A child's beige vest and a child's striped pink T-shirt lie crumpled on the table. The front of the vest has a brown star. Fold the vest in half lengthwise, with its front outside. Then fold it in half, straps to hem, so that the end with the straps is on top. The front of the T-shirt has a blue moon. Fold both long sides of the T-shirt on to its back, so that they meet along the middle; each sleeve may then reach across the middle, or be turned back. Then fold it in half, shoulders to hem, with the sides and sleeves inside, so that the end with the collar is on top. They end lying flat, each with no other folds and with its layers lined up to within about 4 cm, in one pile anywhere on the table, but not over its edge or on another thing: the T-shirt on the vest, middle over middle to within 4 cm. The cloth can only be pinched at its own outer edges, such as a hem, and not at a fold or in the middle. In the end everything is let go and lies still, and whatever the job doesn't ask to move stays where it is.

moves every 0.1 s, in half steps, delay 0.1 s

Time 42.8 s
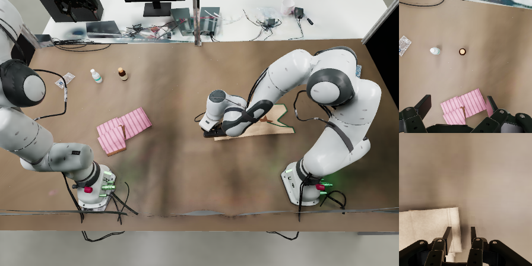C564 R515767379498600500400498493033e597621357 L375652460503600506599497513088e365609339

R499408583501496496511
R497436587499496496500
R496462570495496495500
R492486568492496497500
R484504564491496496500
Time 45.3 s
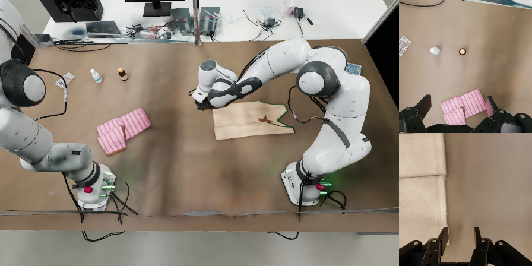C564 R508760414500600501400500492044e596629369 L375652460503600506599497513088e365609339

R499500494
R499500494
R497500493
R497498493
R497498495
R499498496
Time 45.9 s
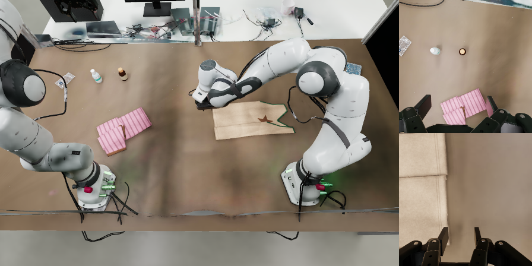C564 R507760413500600501400500492044e596629369 L375652460503600506599497513088e365609339

hold
hold
hold
hold
R522510512500498500500
R543520522500496500500
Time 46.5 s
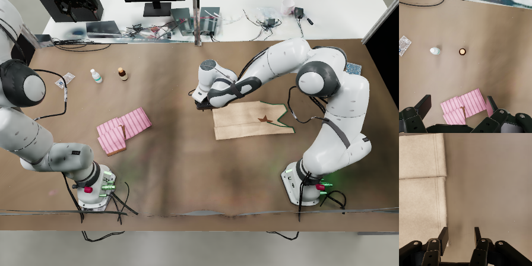C564 R507760413500600500400500492044e596629369 L375652460503600506599497513088e365609339

R560530531500494500500
R563534532502494500500
R550530525504494503500
R530522513504496503500
R513512506506498503500
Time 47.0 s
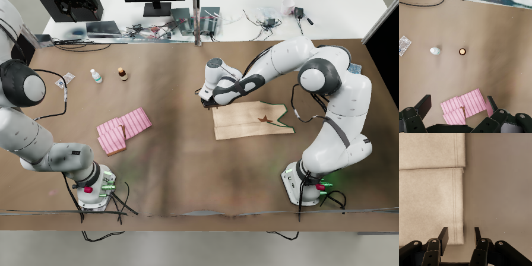C564 R517764418501600498401501489044e599630371 L375652460503600506599497513088e365609339

R506520503506498503500
R502528502506498503500
R504536503506498503500
R503534505506498503500
R503532507508498501500
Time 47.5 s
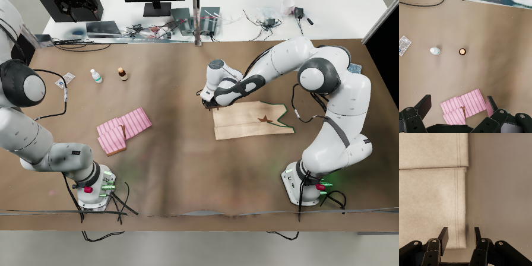C564 R517767417500600497401500490044e599630372 L375652460503600506599497513088e365609339

R503528509508498501500
R503526509508498499500
R500526510508498499500
R500528510510498502500
R498522512510498502500
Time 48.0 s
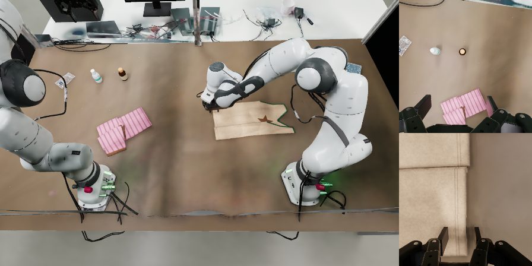C564 R517771417500600496401500489044e599632373 L375652460503600506599497513088e365609339

R498518512510498502500
R500512512508500499460
R500508512508500499460
R500506512508500499460
R496508509508500501475
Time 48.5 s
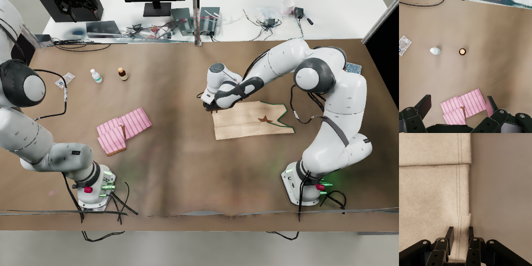C564 R517772417500600497401500488012e598633374 L375652460503600506599497513088e365609339

R502510511508500501489
R501510508508500501489
R502508502504502501489
R503508496
R505508495
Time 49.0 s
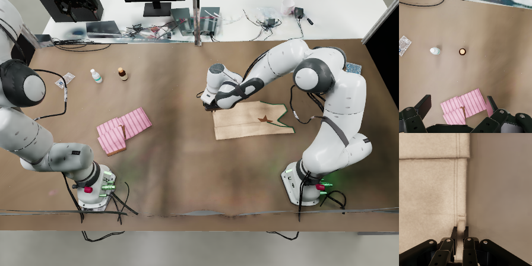C564 R517772419499600500401499488012e598633374 L375652460503600506599497513088e365609339

R505508495
R505508495
R505508495
R507508495
R507508495
R507508495
R505508495
R505508495
R507508495
R507508495
R507508497
R507506495
R505506495
R505506495
R505506495
R517460495
R530414493
R542368491
R555326489500500500490
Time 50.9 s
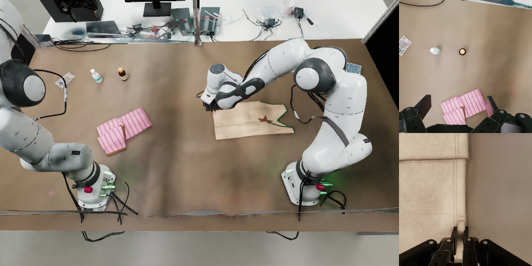C564 R517770419498600500401498489012e599631373 L375652460503600506599497513088e365609339

R553348489
R558344482
R557344476498494498490
R552332471496494499490
R543366475498494500490
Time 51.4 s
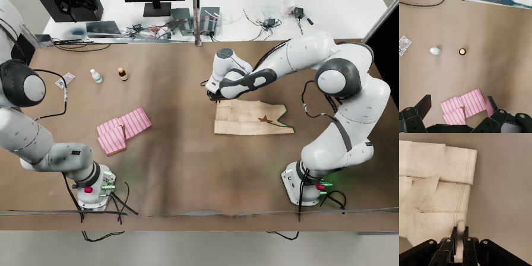C564 R523744420497600501400497491012e608619359 L375652460503600506599497513088e365609339

R543360475
R538354468498494502490
R537338466495494503490
R533320463497494504490
R524358468500494502490
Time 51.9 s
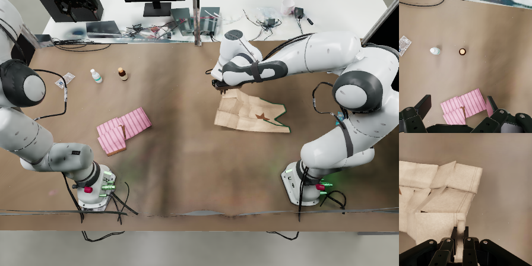C564 R529721419496600500400496491012e612611344 L375652460503600506599497513088e365609339

R517354462499494504490
R512352457497494506490
R508334457495492507490
R507318459495492507490
R505358462497492508490
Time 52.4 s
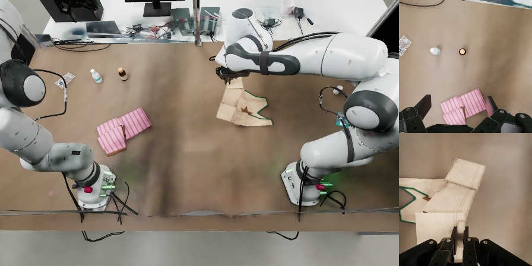C564 R531700416496600502400496492012e614607330 L375652460503600506599497513088e365609339

R501358460496492509490
R502356454494490509490
R503336450494490509490
R500366455494490509490
R501360449494490511490
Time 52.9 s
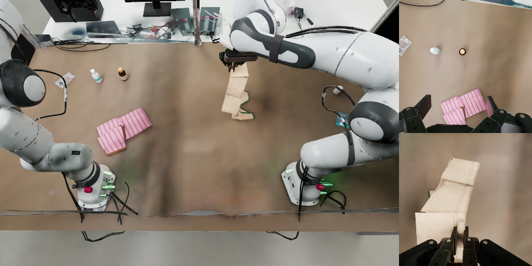C564 R532677414494600502400494493012e615607323 L375652460503600506599497513088e365609339

R506356444494488511490
R515340438494488513490
R510370443496488511490
R515366438496486513490
R528362432496488513490
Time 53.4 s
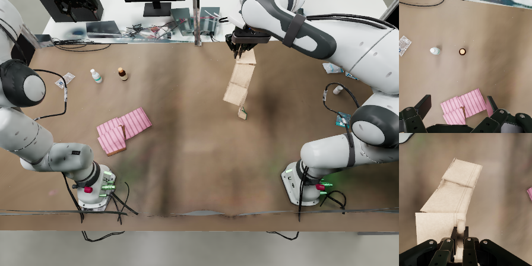C564 R536653411490600502401490494012e617606319 L375652460503600506599497513088e365609339

R541348430494490513490
R531378439496488513490
R549386452498498514490
R569398466496506511490e523500476
R580418482496514511490e523500476
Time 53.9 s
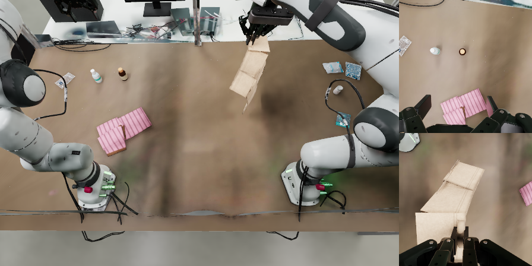C564 R547634408487599502401487499012e619606316 L375652460503600506599497513088e365609339

R581436492496520509490
R574454497496524509490
R544468483497516506490
R545474486497516506490
R550476491499520504490
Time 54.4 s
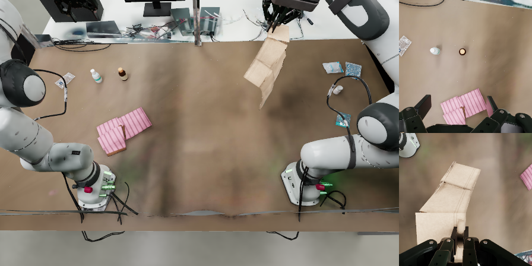C564 R562629415484599504403484516012e622606316 L375652460503600506599497513088e365609339

R565476499499524504490
R551478489500516502490
R554480491500518502490
R558482494500522500490
R567482502502526500490
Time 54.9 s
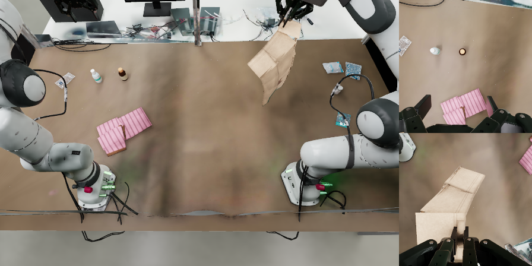C564 R573628422484599506407483533012e622606317 L375652460503600506599497513088e365609339

R574482507502528500490
R575482511502528500490
R574482515502528500490
R546482506504518503490
R543482512504518503490
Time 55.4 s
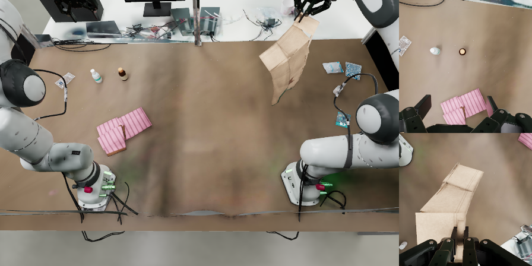C564 R590628428486599508416484552012e623606318 L375652460503600506599497513088e365609339

R547484519504520503490
R558484527502526500490
R540484517502516502490
R541482523502518502490
R544478528504520503490
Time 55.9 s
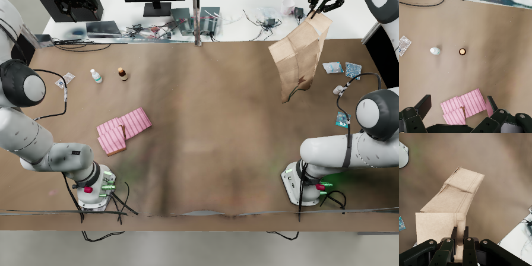C564 R602629434488599511426484566012e624606319 L375652460503600506599497513088e365609339

R555476536504524503490
R536474525504516503490
R540472527502518502490
R545472532502520500490
R556472540504524501490
